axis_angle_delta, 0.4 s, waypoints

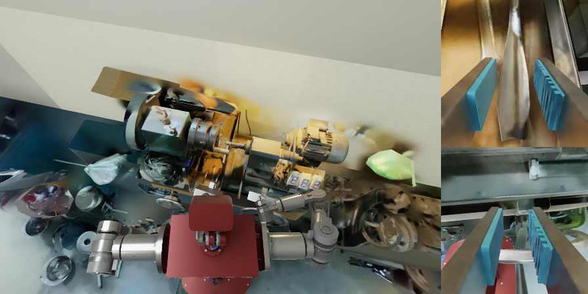R 309 -270 80, 35 -21 -91, -34 -94 9, 20. L 394 14 6, 57 -22 -79, -34 -94 2, 31. Camera -92 -20 1406, 48 -1 -88, -1 -100 0

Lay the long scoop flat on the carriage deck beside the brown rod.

right position: 0.0 0.0 0.0; rotation: 0.54 -0.81 -0.24 0.2; gripper: 1.9
left position: 0.1 0.0 0.0; rotation: -1.00 -0.09 0.00 0.4; gripper: 1.6
